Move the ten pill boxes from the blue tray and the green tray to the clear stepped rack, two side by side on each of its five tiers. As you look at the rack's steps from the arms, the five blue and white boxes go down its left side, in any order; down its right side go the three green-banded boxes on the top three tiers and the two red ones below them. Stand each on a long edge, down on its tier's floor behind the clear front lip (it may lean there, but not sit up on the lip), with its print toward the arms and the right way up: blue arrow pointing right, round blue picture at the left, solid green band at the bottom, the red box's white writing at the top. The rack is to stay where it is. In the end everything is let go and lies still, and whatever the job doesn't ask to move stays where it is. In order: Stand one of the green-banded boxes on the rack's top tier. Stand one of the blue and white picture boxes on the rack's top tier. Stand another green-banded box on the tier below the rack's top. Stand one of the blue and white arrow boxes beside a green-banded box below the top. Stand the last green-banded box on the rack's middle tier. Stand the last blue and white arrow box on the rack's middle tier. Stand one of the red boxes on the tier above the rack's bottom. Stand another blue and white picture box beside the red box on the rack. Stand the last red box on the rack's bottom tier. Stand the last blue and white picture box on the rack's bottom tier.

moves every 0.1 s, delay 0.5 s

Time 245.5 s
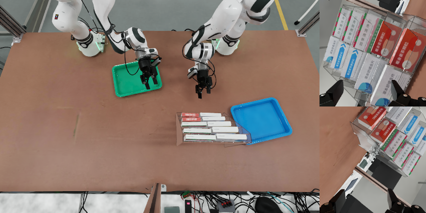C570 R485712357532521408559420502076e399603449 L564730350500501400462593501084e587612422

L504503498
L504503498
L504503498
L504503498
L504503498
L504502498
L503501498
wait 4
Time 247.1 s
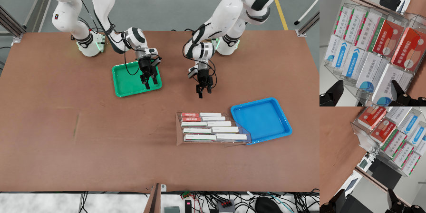C570 R485712357532521408559420502076e399603449 L566729350501501400462592501084e588611423

hold
hold
hold
hold
hold
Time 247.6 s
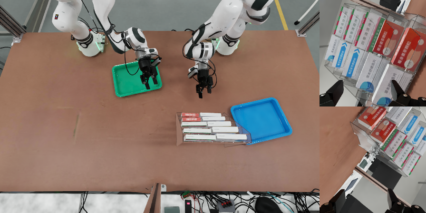C570 R485712357532521408559420502076e399603449 L565729350501501400462592501084e588611423

done
